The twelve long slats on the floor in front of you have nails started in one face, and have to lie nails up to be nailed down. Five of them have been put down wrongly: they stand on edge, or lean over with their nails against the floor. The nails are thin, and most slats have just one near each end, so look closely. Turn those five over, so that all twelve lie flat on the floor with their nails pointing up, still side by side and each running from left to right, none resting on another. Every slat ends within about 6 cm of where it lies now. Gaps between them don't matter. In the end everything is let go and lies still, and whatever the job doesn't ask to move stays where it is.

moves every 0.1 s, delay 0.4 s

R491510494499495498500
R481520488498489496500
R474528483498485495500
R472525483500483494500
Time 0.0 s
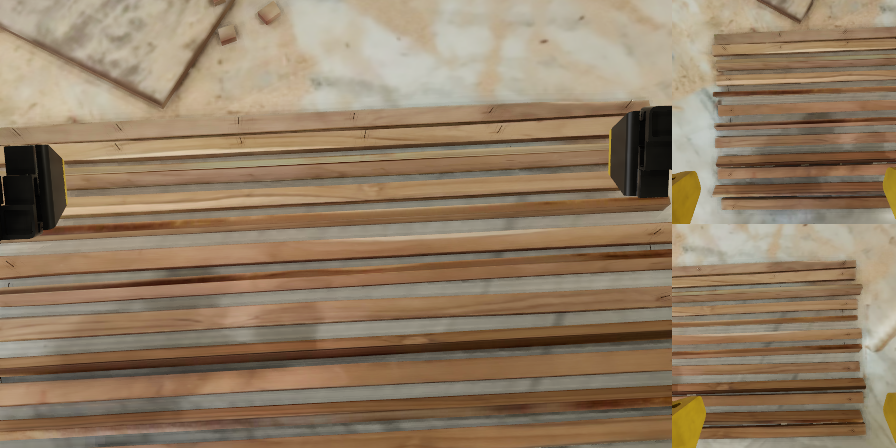C571 R569632310499588548600499504095 L430634302497589546600501505095

R473523485501483493500
R474523487501483493500
R474525488501483493495
R475526488501483494495
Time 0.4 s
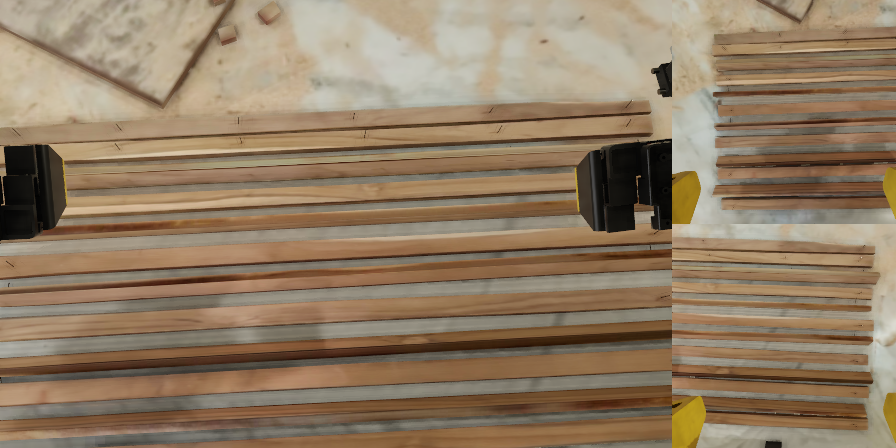C571 R563640305496590543599498514095 L430634302497589546600501505095

R475526487501483494500
R475526488501484494500
R475526488501484494500
R475527488501484494500
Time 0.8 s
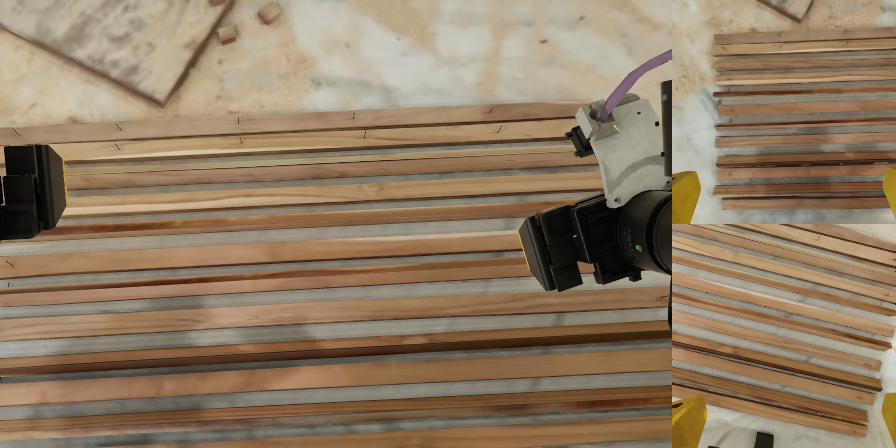C571 R554650299493592539594493533092 L430634302497589546600501505095

R475527488501484494500
R475527487501484494500
R475527488501485495500
R475528488501486495494
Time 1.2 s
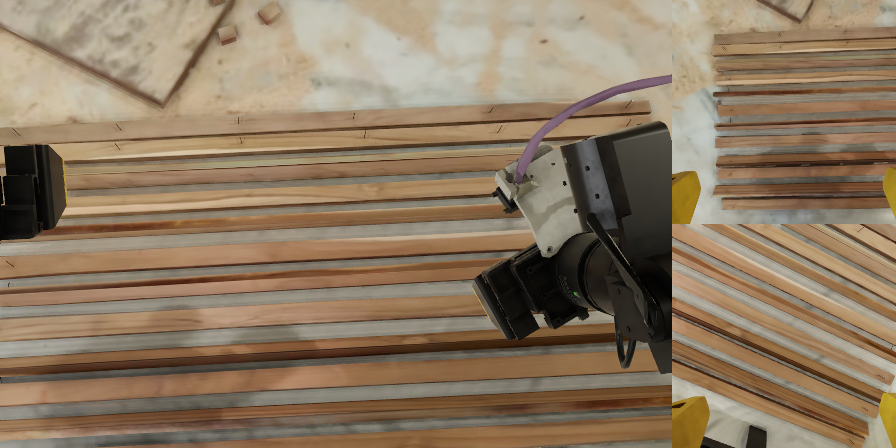C571 R545660293492594534585489551090 L430634302497589546600501505095

R475528488501486496494
R474529489500486496500
R474530489499487495500
R474531489499486495500
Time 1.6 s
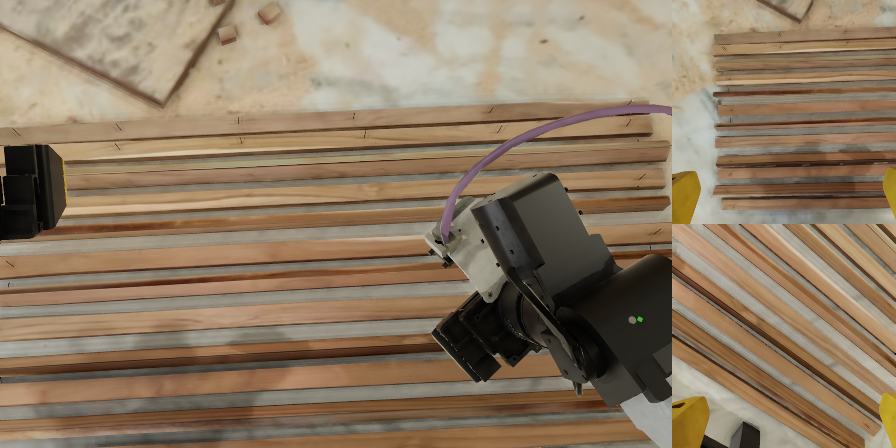C571 R536670287492595530572485568089 L430634302497589546600501505095

R474531489500486495500
R474532488500486496500
R474532489500486496500
R474533489499486496500
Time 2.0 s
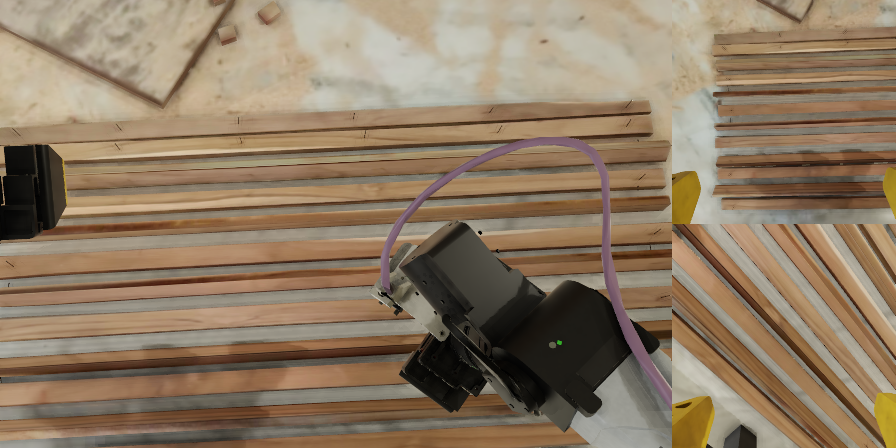C571 R527680282492596526557483580085 L430634302497589546600501505095

R474533489499485496495
R474534488499484496495
R475534488499483496500
R476535488499483496500
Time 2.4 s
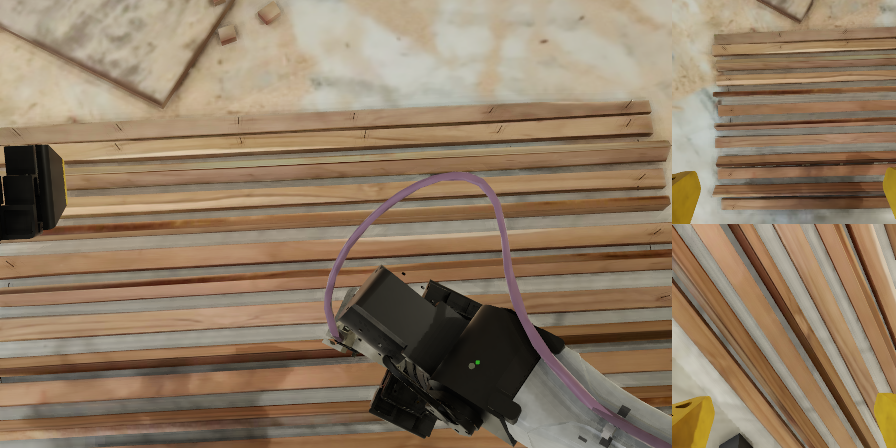C571 R519691277494597522541483589085 L430634302497589546600501505095

R476536489499483496500
R477537488498482496500
R480538490498483496500
R484535492498485497500
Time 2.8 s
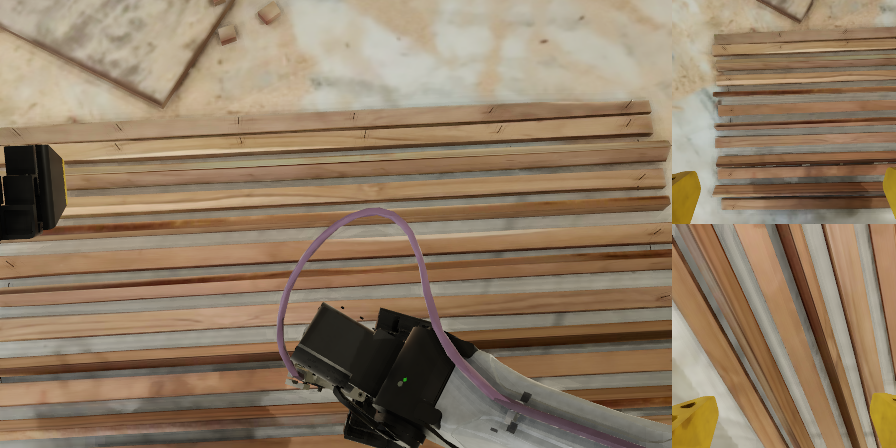C571 R512703272497598518525483595081 L430634302497589546600501505095

R487530494498487498500
R489524495499489499500
R491520495499490499500
R494517495499493500500
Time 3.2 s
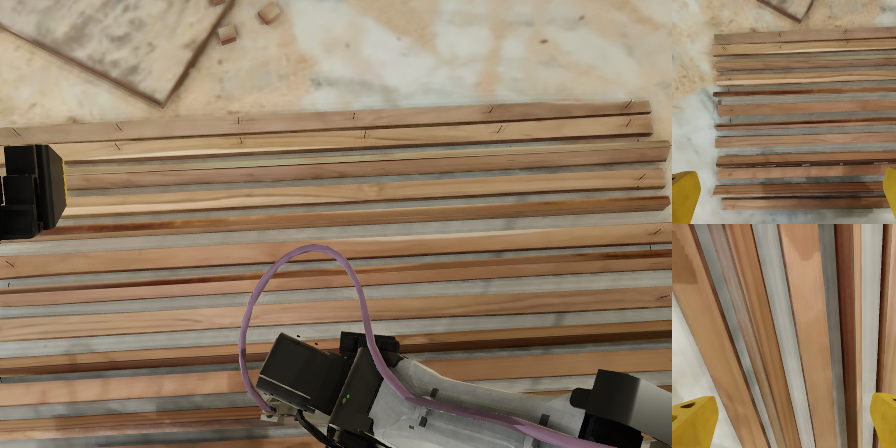C571 R506715269500599515508485599081 L430634302497589546600501505095

R497515496499495499500
R500513496498497499500
R502513496498498498500
R503512495498498498500
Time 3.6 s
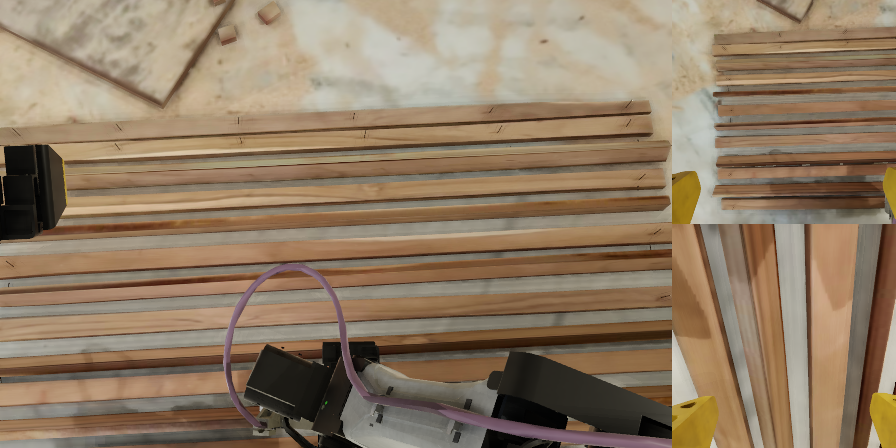C571 R503723268500599515498485599081 L430634302497589546600501505095

R504513495498498498500
R505512495498498498500
R505509494498498498500
R505506495498498498500
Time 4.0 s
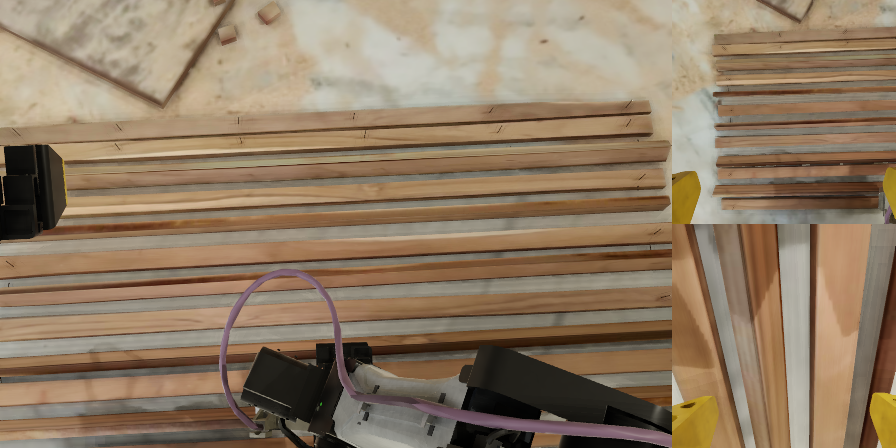C571 R501726269499599515497485599081 L430634302497589546600501505095

R505505495498498498500
R506505494498498497500
R507505494497498497500
R507504494497498497500
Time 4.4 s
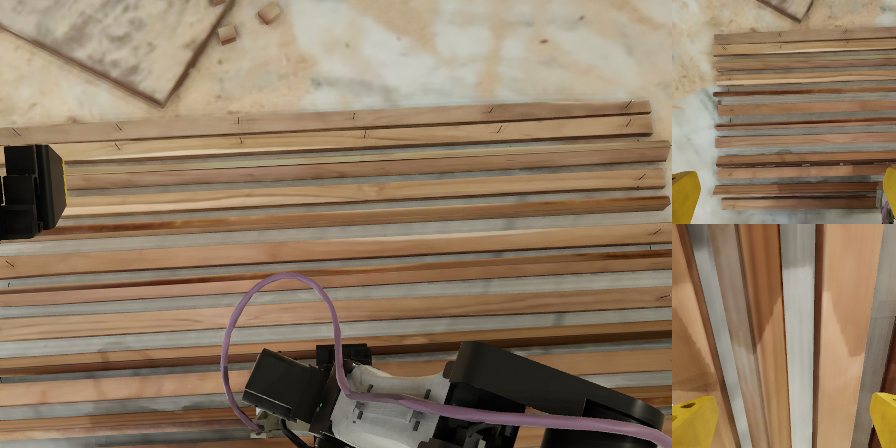C571 R501728269499599516497484599081 L430634302497589546600501505095

R507504494497498497500
R507504494497499497500
R507504494497499497500
R507504494497499497500
R507504494497499497500
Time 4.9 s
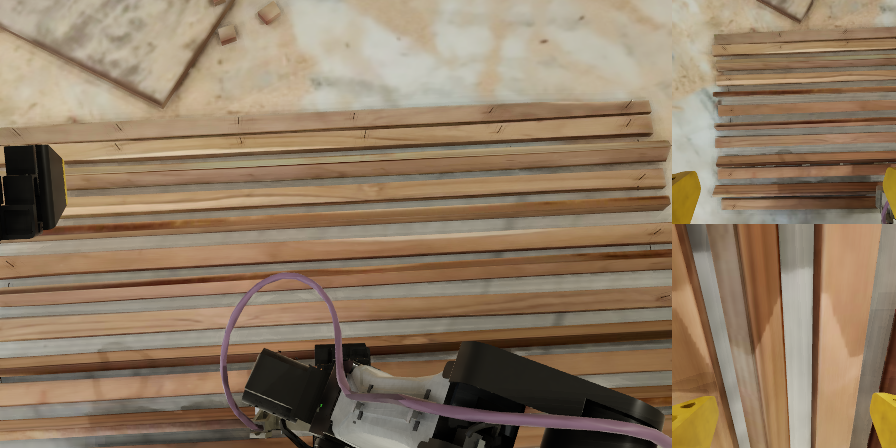C571 R501728269498599516496484599081 L430634302497589546600501505095

R507504494497499497500
R507504494498499497500
R506503496498499497500
R503502497
R502501498
R501501498
hold
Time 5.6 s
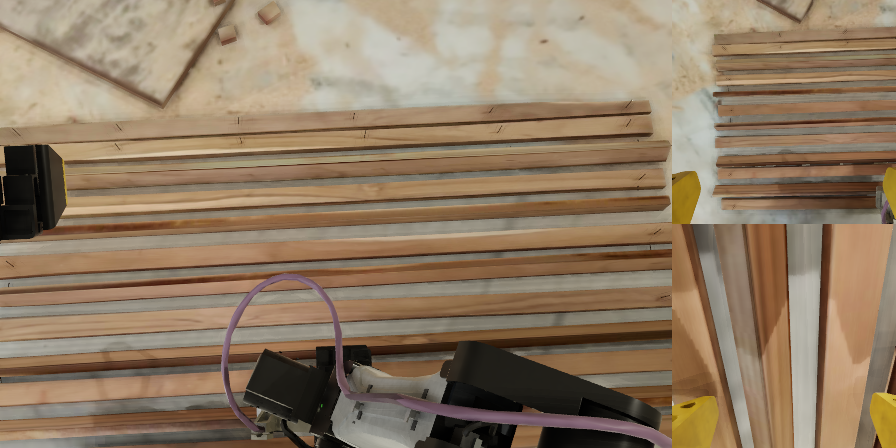C571 R501729268499599515496485599081 L430634302497589546600501505095

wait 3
R499502504500500500477
R497504509501500501477
R495506511501501502470
R493505512501501503481
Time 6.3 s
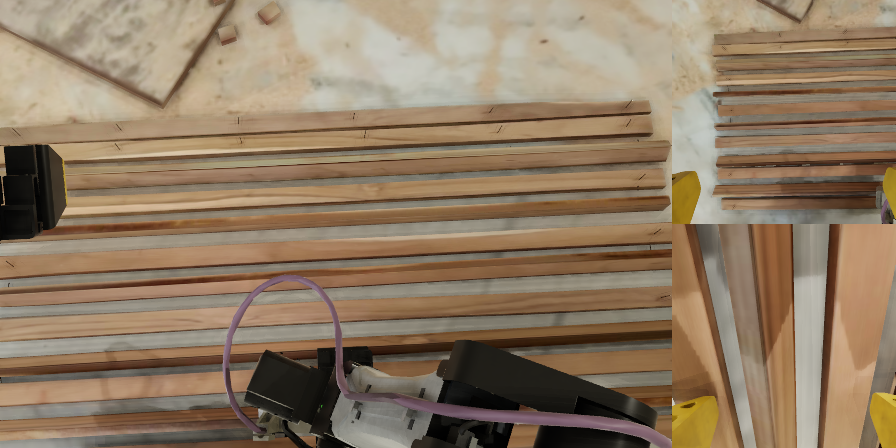C571 R502730268499599514496486599081 L430634302497589546600501505095

R491502510501501503471
R491500508502501503480
R491498507502500503479
R494498505501500502489
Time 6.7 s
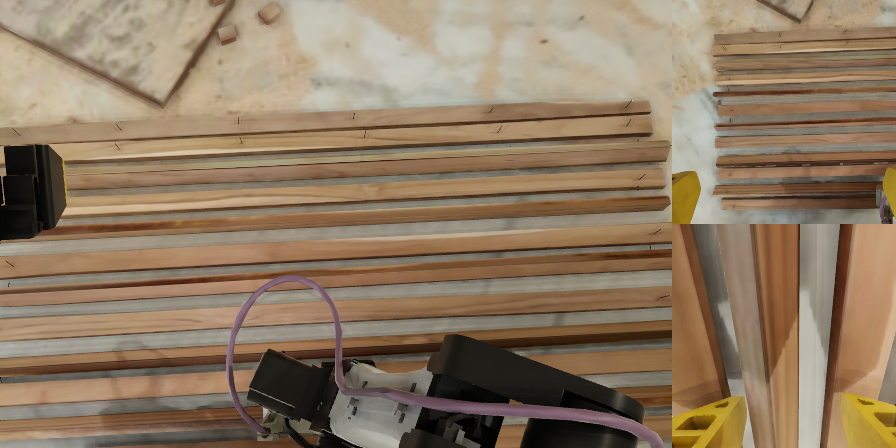C571 R503732268502599513495487599045 L430634302497589546600501505095

R497496500494500500494
R499494497488499499500
R498492493481500499500
R499491489477500499500
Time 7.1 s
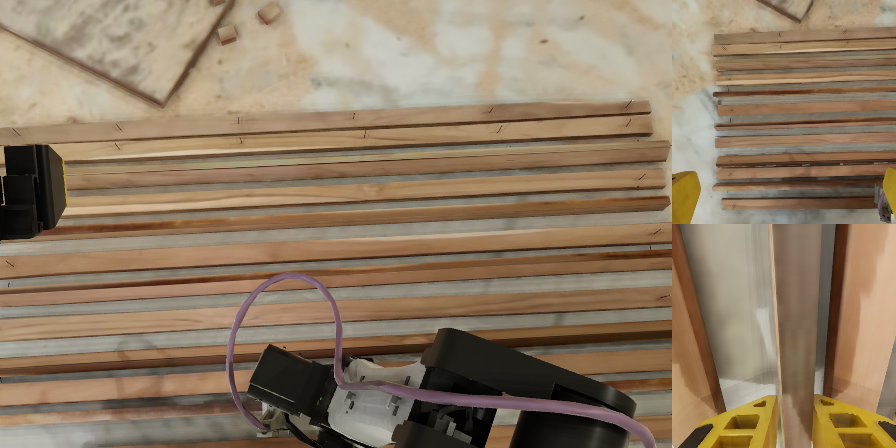C571 R503732269501599512495488599015 L430634302497589546600501505095

R499492484475500499500
R500493481473499500500
R501495481471499499500
R502495482470499499500
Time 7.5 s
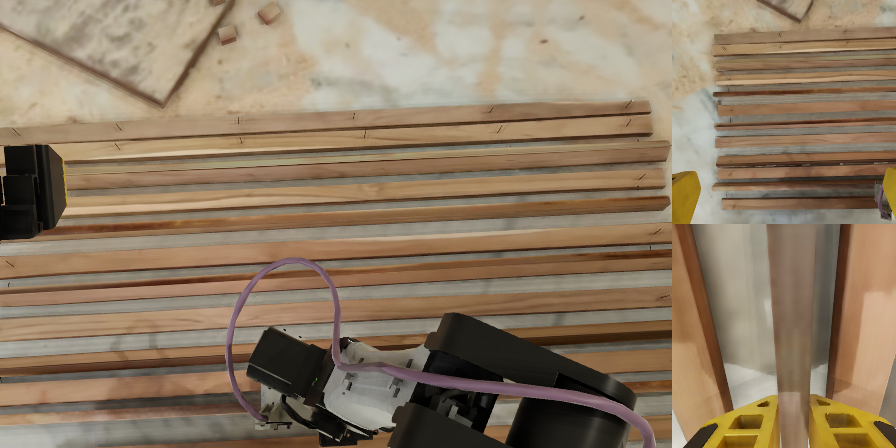C571 R503732268502600501495499600013 L430634302497589546600501505095

R501494486470499499500
R501493488470499500500
R502494491471500499500
R502495492473501499500
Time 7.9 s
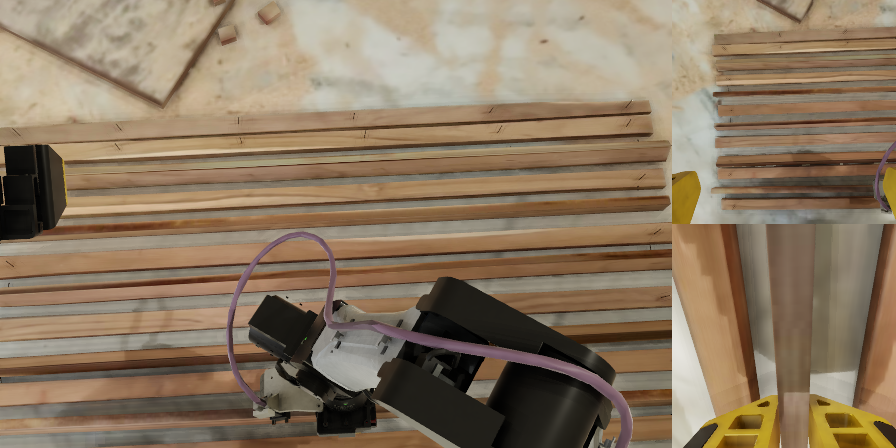C571 R502732265504597477496523597013 L430634302497589546600501505095

R504495491479500499500
R505494491484500498500
R504477505494499499511
R502460518500499500511
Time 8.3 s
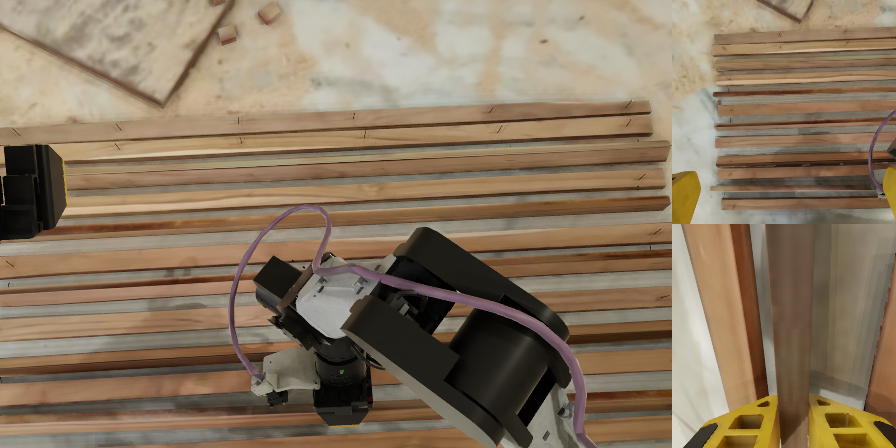C571 R502732265504588453497547588013 L430634302497589546600501505095

R500458521510500500513
R499460521519501501507
R501468521524501500510
R503477521526501499507
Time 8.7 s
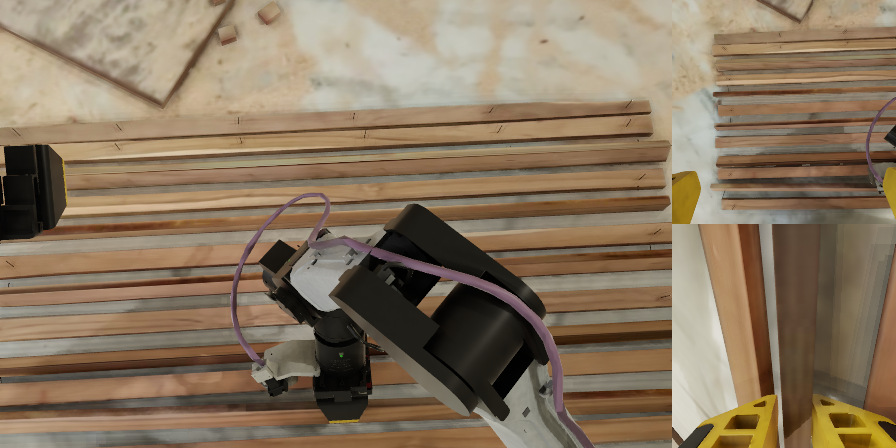C571 R502731266504582443497557582019 L430634302497589546600501505095

R501486529528502499510
R499489536530503501507
R496493540531503502510
R494495542532503503506
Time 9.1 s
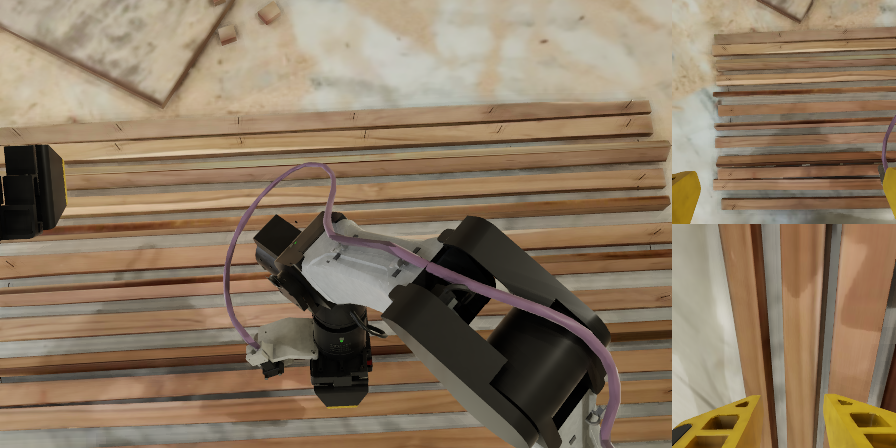C571 R501720272502590457495543590033 L430634302497589546600501505095

R492500541532503504510
R491503540532503505507
R493510531526503504508
R494513524521503503505
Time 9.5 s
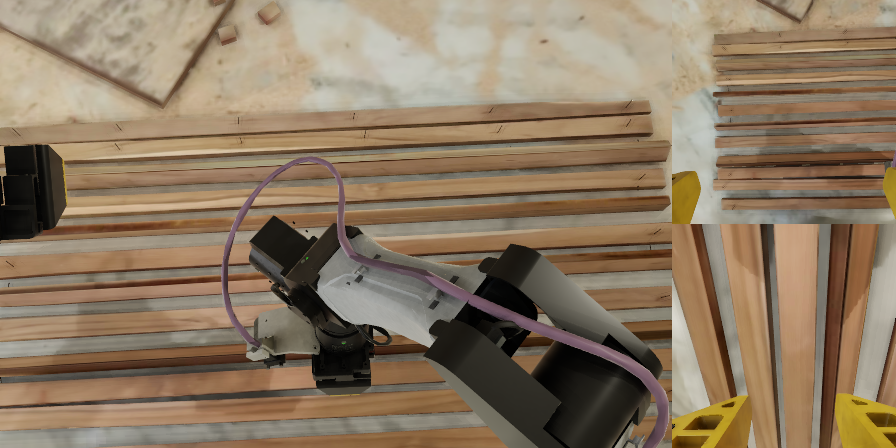C571 R501718280502598482496518598046 L430634302497589546600501505095

R494513518517503503500
R495511513512502502500
R497512508507502501500
R498510506504501501500
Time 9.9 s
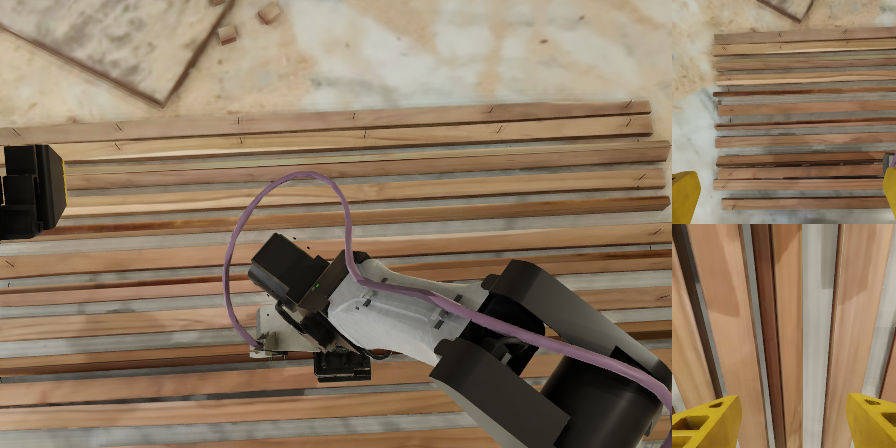C571 R501722287501600506495494600056 L430634302497589546600501505095

R499509503
R500509501501501501500
R500509500500500501500
R500509499
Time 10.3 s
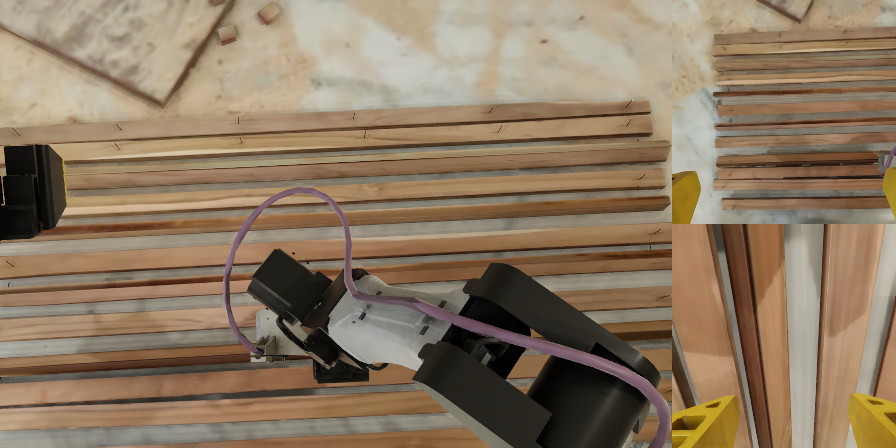C571 R501726288501599514495486599058 L430634302497589546600501505095

R501509499500500500500
R500506499
R498503500
R497501501
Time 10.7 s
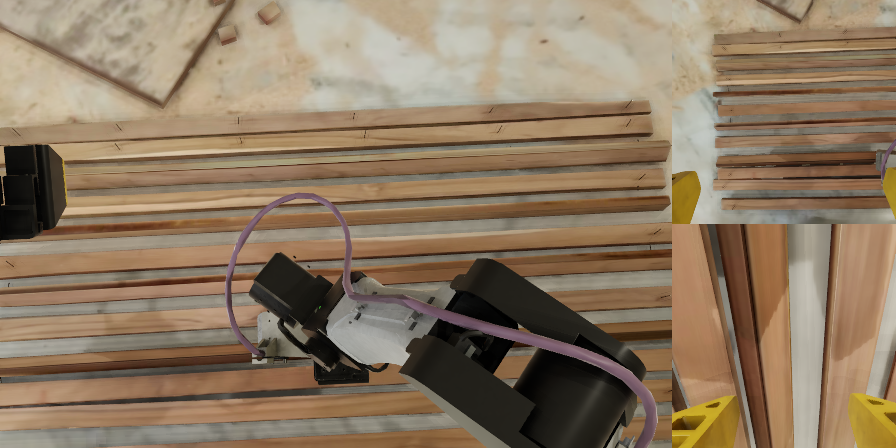C571 R501729288501599514495486599058 L430634302497589546600501505095

R497500501
R498500501
R498500501
R498500501
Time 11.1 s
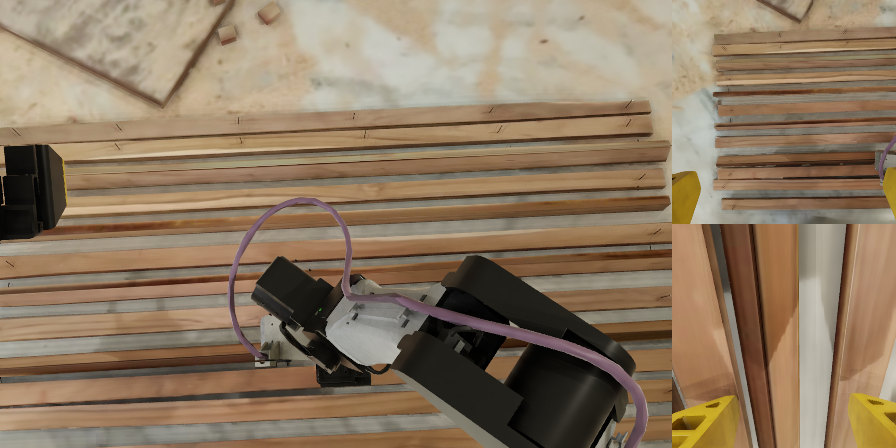C571 R502730288502599513495487599058 L430634302497589546600501505095

R498500501
R498500501
R498500501
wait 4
R498503507500500501482
R495505515501501502482
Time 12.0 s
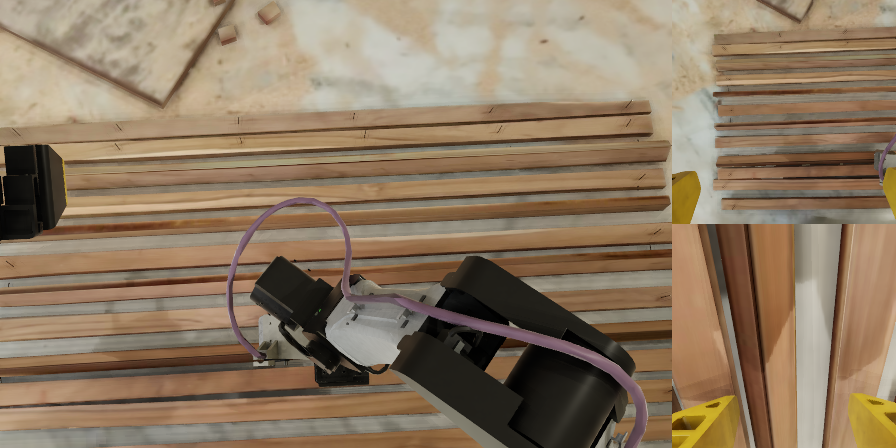C571 R501730288501599514495486599058 L430634302497589546600501505095

R495504514501501502471
R494500513502501503480
R494497510502501503479
R495497507500500502488
R500495501493500500491
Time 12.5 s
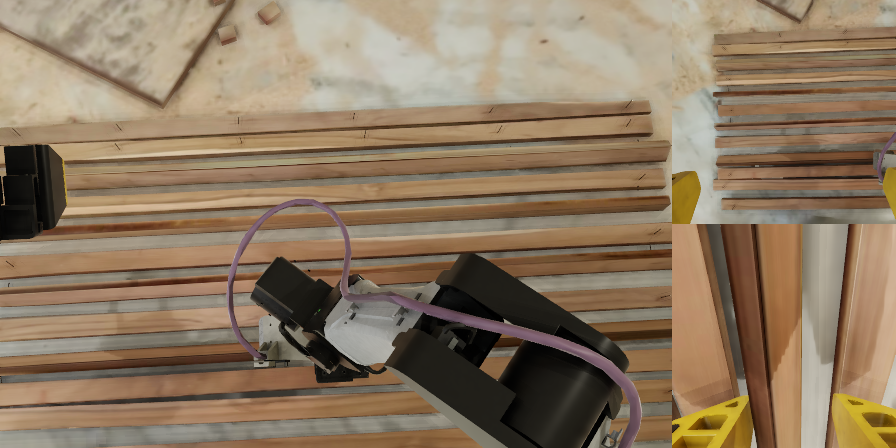C571 R501732288501599513495487599036 L430634302497589546600501505095

R504494494486499498500
R504492490479499497500
R503490487476499497500
R503491485473499498500
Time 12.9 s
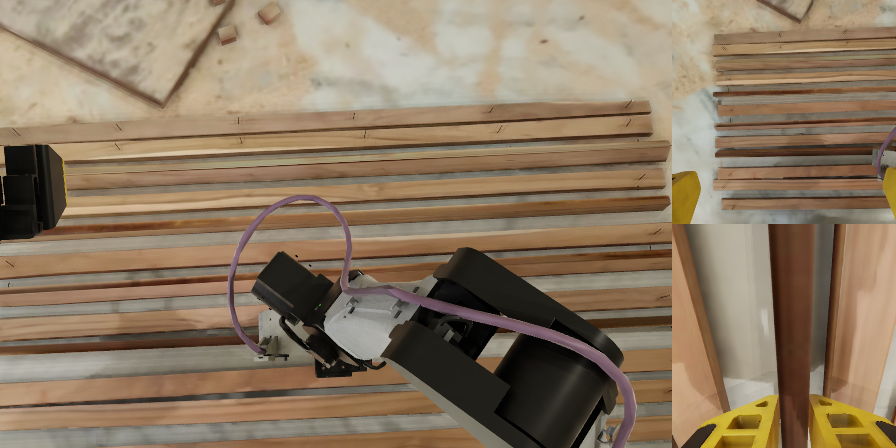C571 R501732289500599513495487599013 L430634302497589546600501505095

R504492482471500498500
R506493481470500497500
R506492480469499497500
R506491483468499497500
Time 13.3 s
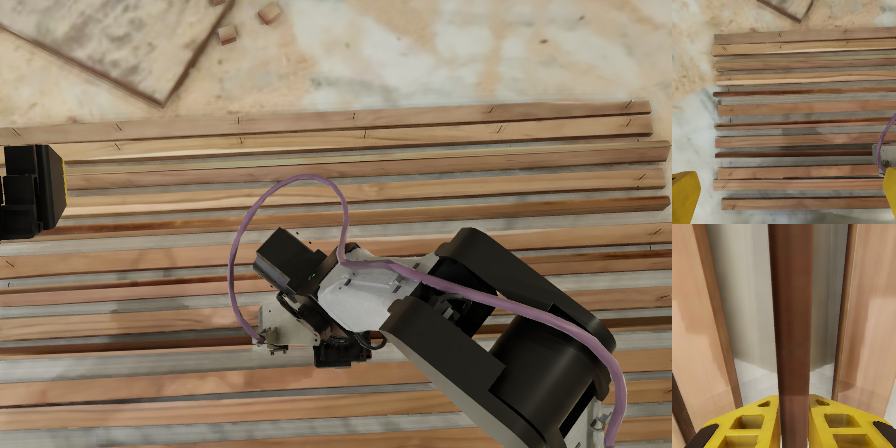C571 R501731288501600496495504600012 L430634302497589546600501505095

R507490485468499497500
R508492487469500497500
R507494489471501497500
R508493488477501497500
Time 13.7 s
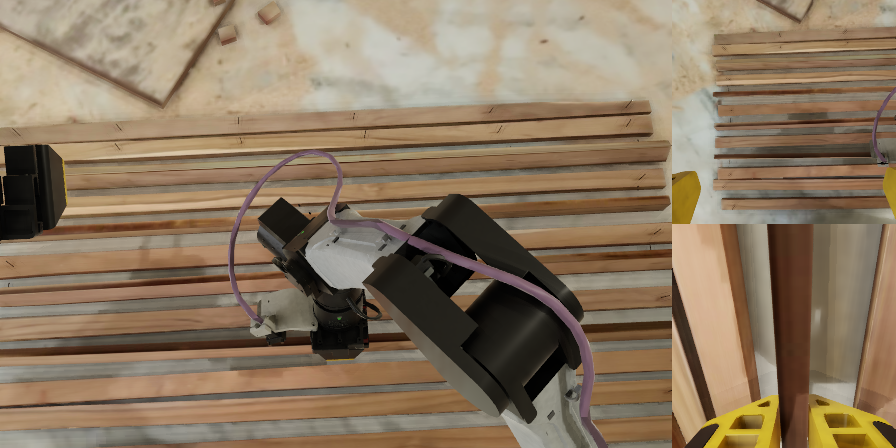C571 R500732287502596472496528596012 L430634302497589546600501505095

R508493487482501497500
R507474501492500498511
R505454516499499498511
R502449524508499499517
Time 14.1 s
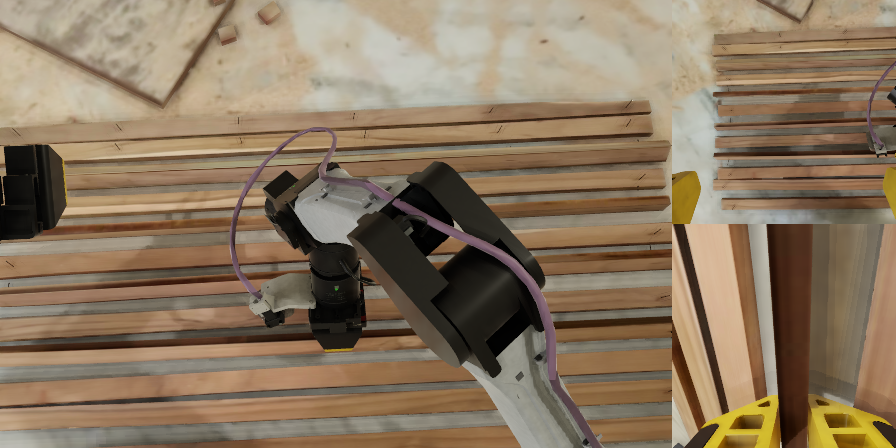C571 R500732287503586449496551586012 L430634302497589546600501505095

R501450527517500499510
R503457532522501500515
R506468538524502499510
R507482532519502498505
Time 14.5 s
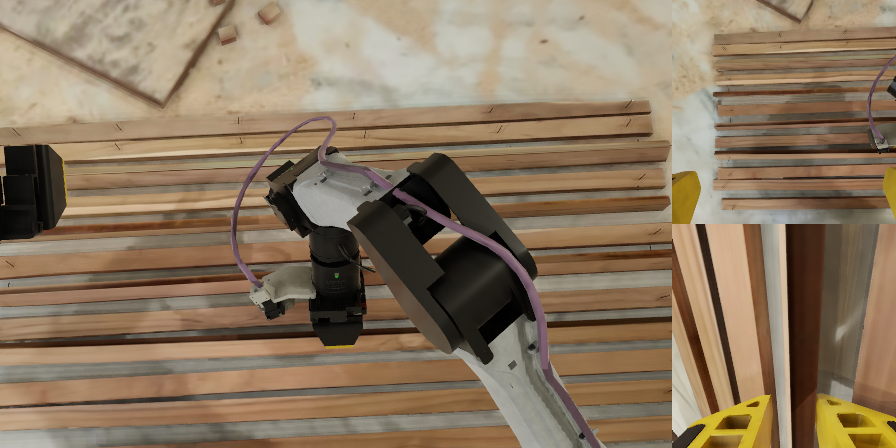C571 R500729289503583445497555583024 L430634302497589546600501505095

R504493536520502499510
R503498542523503500510
R499508538525502501513
R496512532524501502508
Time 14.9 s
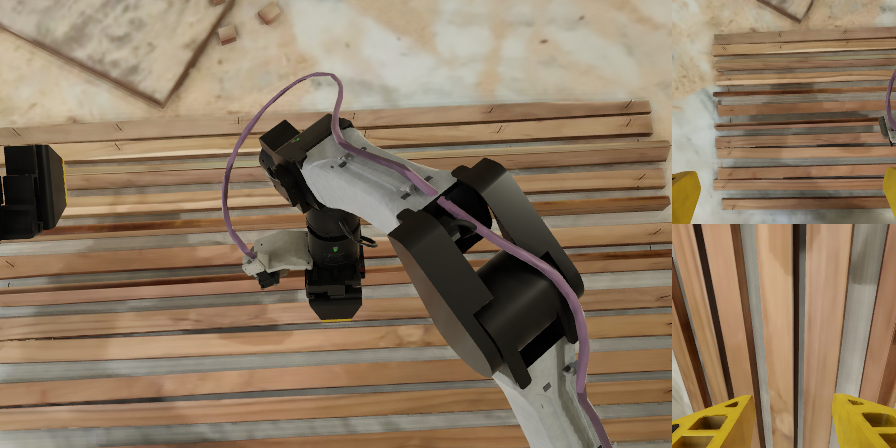C571 R499718299501593464495536593041 L430634302497589546600501505095

R495509523519501502500
R495507516512501502500
R495504510507500502500
R498505505503500501500
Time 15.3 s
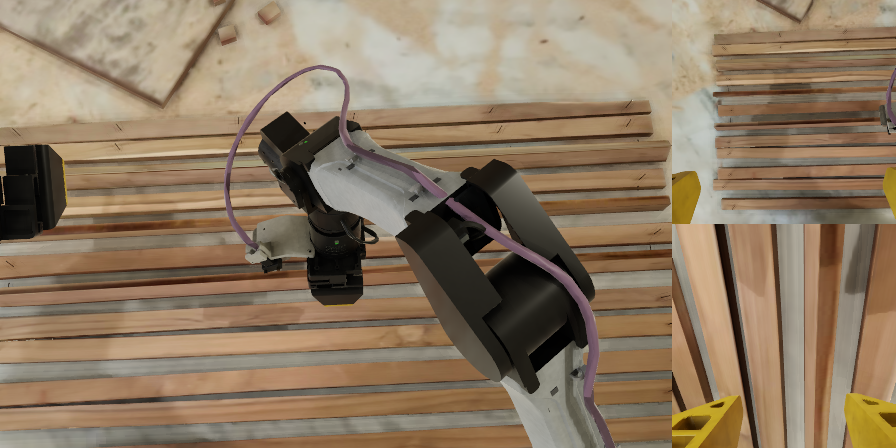C571 R500721307502598481496519598056 L430634302497589546600501505095

R501507500500500500500
R503508498
R504510495497500499500
R504511494496500498500
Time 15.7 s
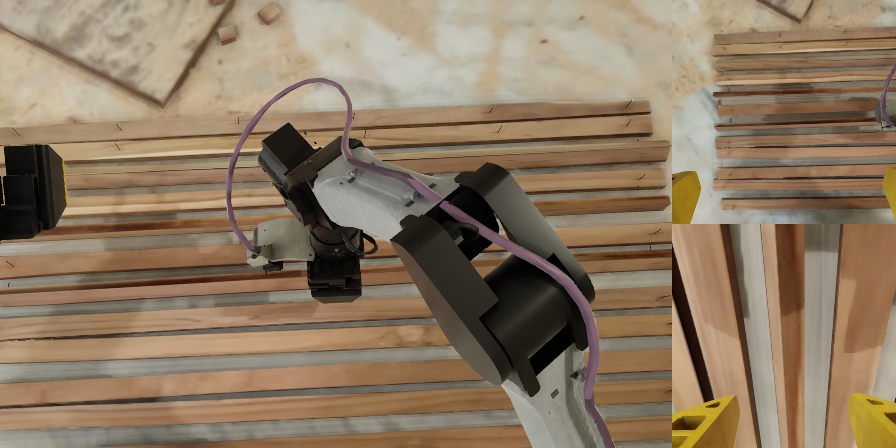C571 R499726310500600491495509599058 L430634302497589546600501505095

R504511494496499498500
R503509494496499499500
R501505496497499500500
R501503497
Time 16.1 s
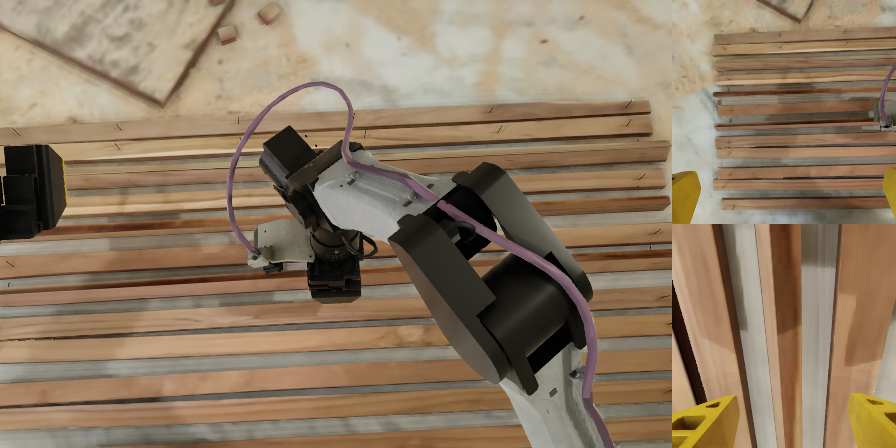C571 R499728310500600491495509600058 L430634302497589546600501505095

R501502497
R501502497
R502502497
R502502497
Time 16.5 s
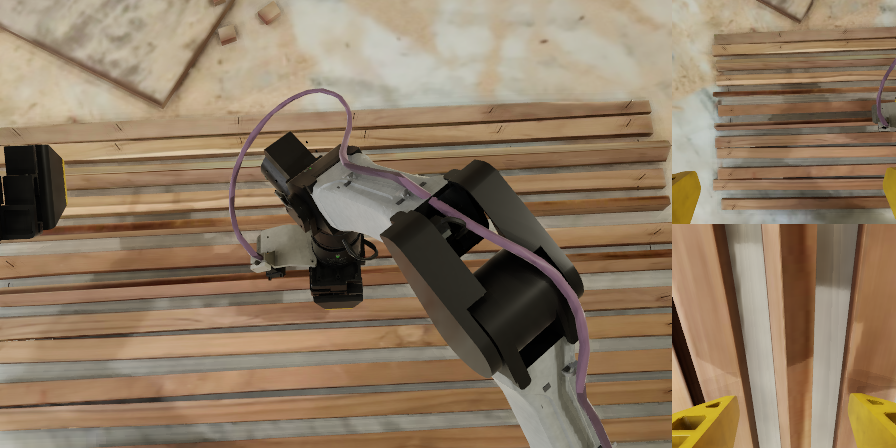C571 R500730309502599489495511599058 L430634302497589546600501505095

R502502497
R502502497
R502502497
R502501497
R502501498
R502500498
R502500499
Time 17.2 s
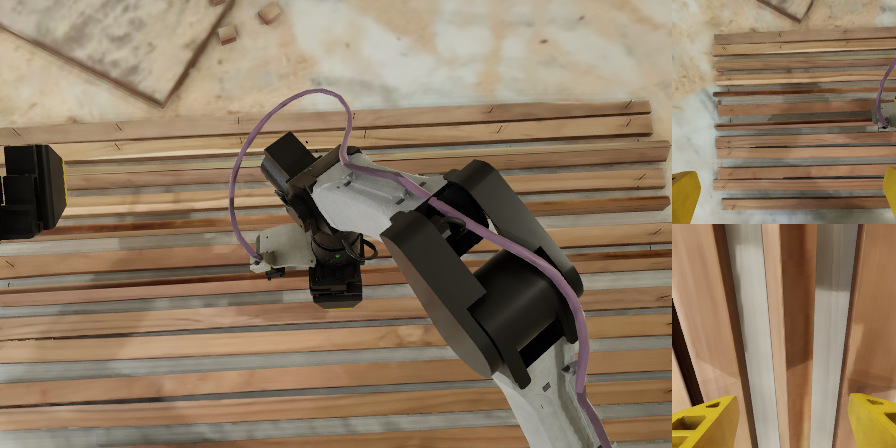C571 R499730309501599489495511599058 L430634302497589546600501505095

R502500499
R502500499
R502499499
R502499499
R502499499
R502499499
R501499499
R501499498
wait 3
R501503500500502499482
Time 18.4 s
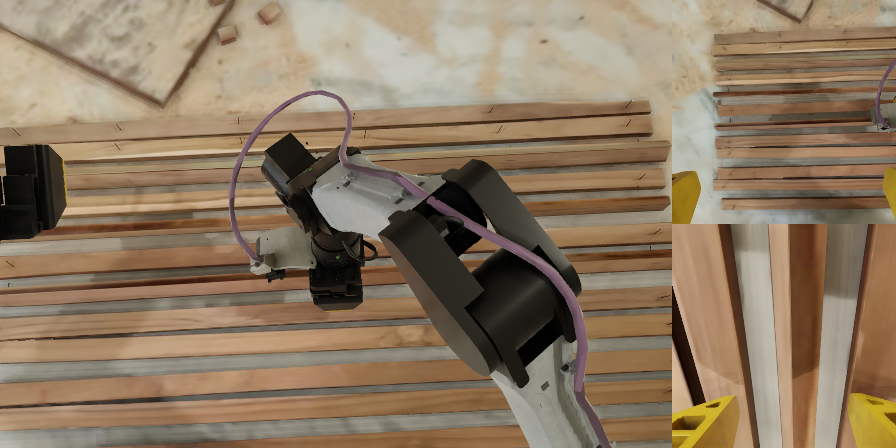C571 R500731308501599488494512599058 L430634302497589546600501505095

R501507500500503499482
R501507500500503499471
R501505500500503499480
R499502503502502500479
R498501505503502501488
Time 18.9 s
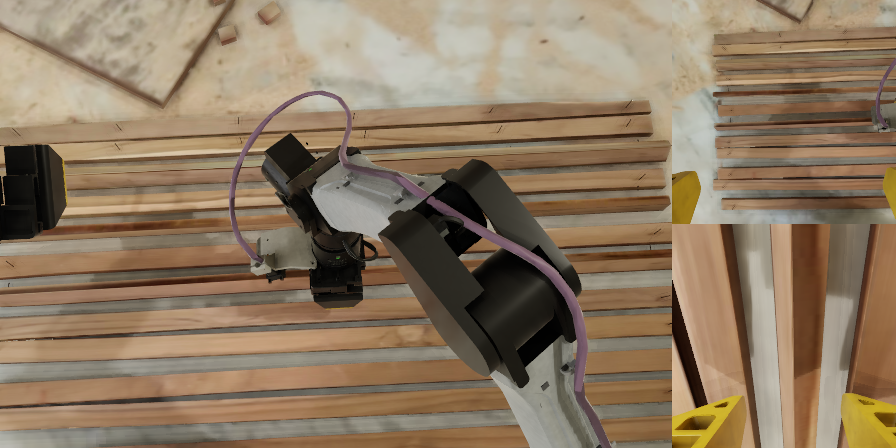C571 R500731308501599488494513599045 L430634302497589546600501505095

R495491514512503502494
R493481523520503503500
R492479528528503504500
R491477533533504504500
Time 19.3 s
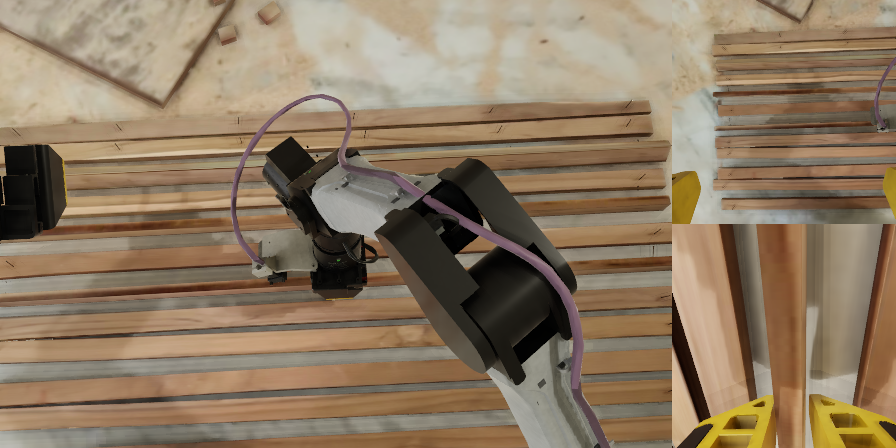C571 R500732308502599486495514599015 L430634302497589546600501505095

R489477536536504506500
R486477539538505507500
R484476540539506508500
R484475540540506508500
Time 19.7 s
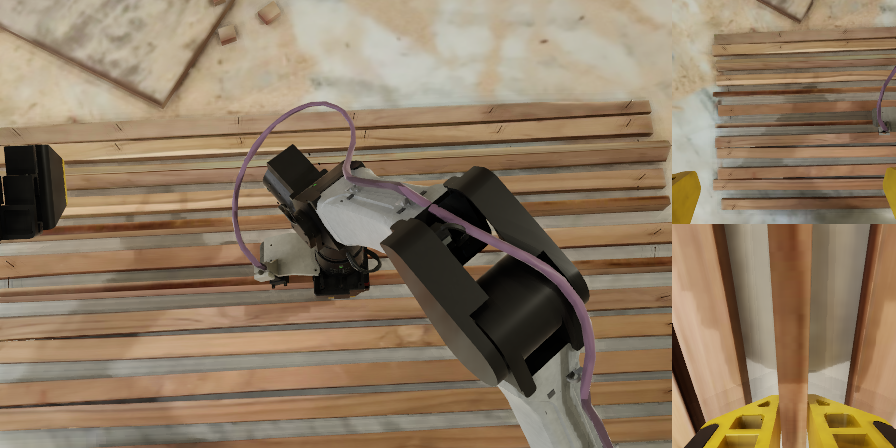C571 R501731308502600497495503600012 L430634302497589546600501505095

R485475535540506508500
R485476531540506509500
R489486523535506507500
R494495516531505505500
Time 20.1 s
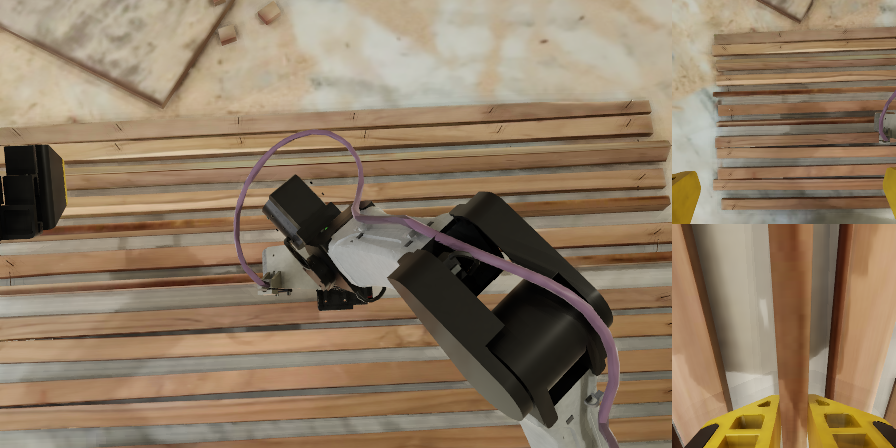C571 R502731310501598521495479598012 L430634302497589546600501505095

R497496512523505503500
R500497510516504502500
R503481498509503501511
R505465487504502500511
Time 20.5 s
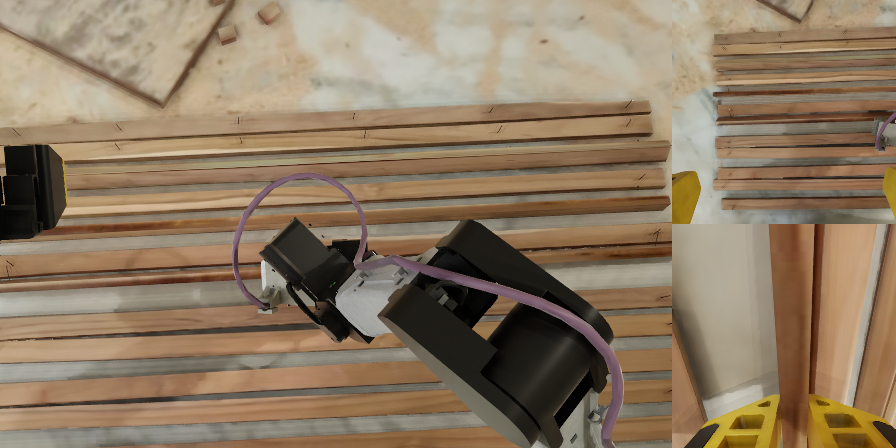C571 R501731312500588547495453588012 L430634302497589546600501505095

R501455494495501501510
R493448509488500503500
R492464523482500503506
R498481527477500500500
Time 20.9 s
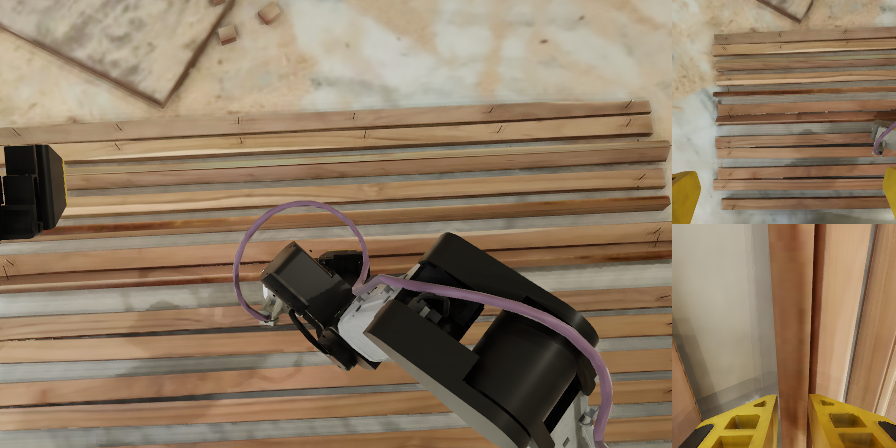C571 R502731311502583556494444583019 L430634302497589546600501505095

R502493523473498497505
R503501519470497496500
R502507518469497497505
R501508518470498498500
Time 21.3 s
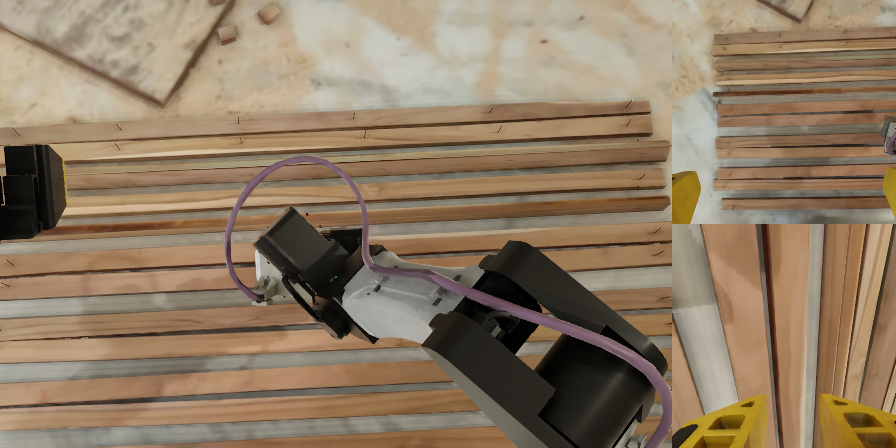C571 R500719314500589546496454589028 L430634302497589546600501505095

R500514514475498499500
R500516507481498499500
R501516501486498499500
R499510500491499500500
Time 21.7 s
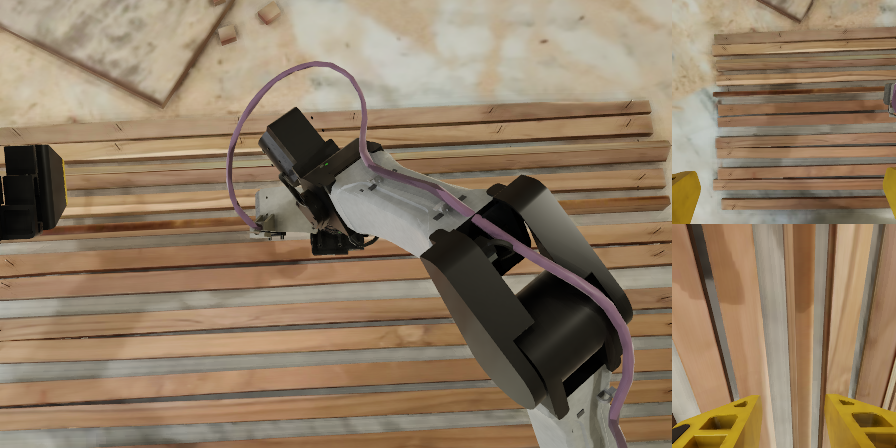C571 R500719326501598520496480598034 L430634302497589546600501505095

R496507501496499501500
R495505502
R495506503
R495508504
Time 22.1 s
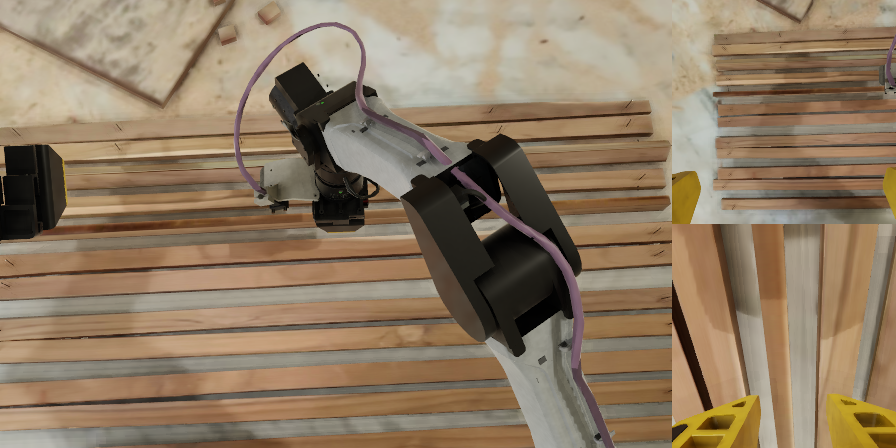C571 R501725331502600501496499600035 L430634302497589546600501505095

R494508505503499501500
R493507507504499502500
R493508507504499502500
R494507505504499501500
